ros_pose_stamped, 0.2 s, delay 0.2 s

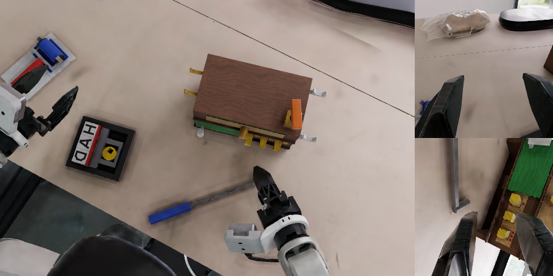R 263 -61 53, 54 67 -52, 27 44 85, 37. L 225 280 140, 97 -9 -20, -9 -100 1, 54. Camera 146 -27 832, 17 10 -98, 50 -87 0
right_pose: {position: {x: 0.2629, y: -0.0606, z: 0.0535}, orientation: {x: 0.261, y: 0.830, z: 0.458, w: 0.180}}
right_gripper: {position: 0.0371}
left_pose: {position: {x: 0.2248, y: 0.2797, z: 0.1397}, orientation: {x: 0.775, y: -0.034, z: 0.630, w: 0.033}}
left_gripper: {position: 0.0537}

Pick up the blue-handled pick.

right_pose: {position: {x: 0.2368, y: -0.0862, z: 0.0680}, orientation: {x: 0.320, y: 0.853, z: 0.404, w: 0.085}}
right_gripper: {position: 0.0365}
left_pose: {position: {x: 0.2248, y: 0.2797, z: 0.1395}, orientation: {x: 0.775, y: -0.034, z: 0.630, w: 0.033}}
left_gripper: {position: 0.0544}
